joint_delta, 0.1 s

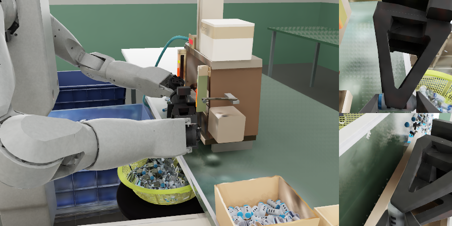R joints -32 -57 57 97 48 37 -2, 553 -117 82, 25 90 -35, 2 35 94, 13. L joints 39 31 -59 -88 30 14 48, 551 -103 84, -3 -91 -40, -100 3 0, 32. Camera 297 -1098 527, 18 92 -35, 98 -19 0

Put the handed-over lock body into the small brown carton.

R500500500500500500500487 L500500500500500500500516
